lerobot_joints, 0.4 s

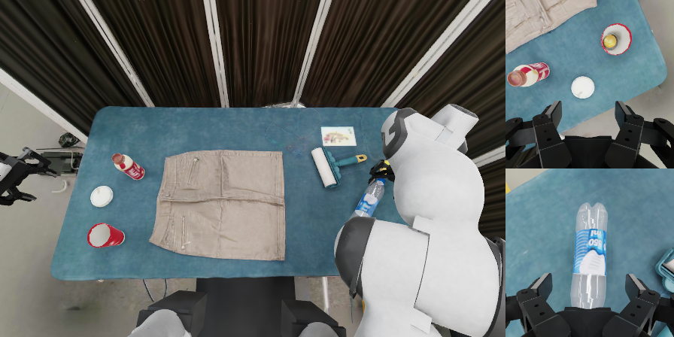R joints 15 42 -45 -99 26 102 125, 509 -459 114, -39 16 -91, 49 87 -6, 85. L joints -17 -18 51 -129 15 117 95, 386 544 313, 0 0 -100, -91 42 0, 62. Camera 264 -6 884, 35 1 -94, 8 -100 2
{"right_j1.pos": 15.4, "right_j2.pos": 41.7, "right_j3.pos": -45.0, "right_j4.pos": -99.1, "right_j5.pos": 26.4, "right_j6.pos": 102.0, "right_j7.pos": 125.4, "right_grip.pos": 100, "left_j1.pos": -17.1, "left_j2.pos": -17.8, "left_j3.pos": 50.5, "left_j4.pos": -128.8, "left_j5.pos": 15.4, "left_j6.pos": 116.6, "left_j7.pos": 94.8, "left_grip.pos": 73}

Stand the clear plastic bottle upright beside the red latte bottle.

{"right_j1.pos": 13.7, "right_j2.pos": 41.1, "right_j3.pos": -44.2, "right_j4.pos": -99.5, "right_j5.pos": 28.4, "right_j6.pos": 99.5, "right_j7.pos": 124.1, "right_grip.pos": 99, "left_j1.pos": -17.1, "left_j2.pos": -17.8, "left_j3.pos": 50.5, "left_j4.pos": -128.8, "left_j5.pos": 15.4, "left_j6.pos": 116.6, "left_j7.pos": 94.8, "left_grip.pos": 73}
